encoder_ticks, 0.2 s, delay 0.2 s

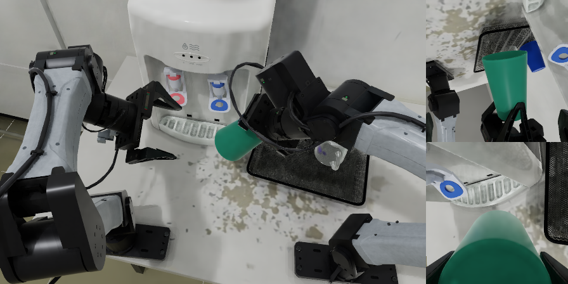R joints 52 59 52 -46 8 67, 194 -25 189, 48 39 -79, -18 -84 -52, 62. L joints 16 56 50 -84 52 -68, 155 136 201, 21 -76 -61, 95 3 30, 98. Camera -223 15 719, 57 6 -82, 11 -99 0
2640,2723,2642,1530,2140,2814,62,2225,2688,2620,1094,2645,1274,98

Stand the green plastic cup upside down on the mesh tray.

2524,2795,2726,1381,2154,2635,57,2226,2690,2629,1065,2662,1286,98
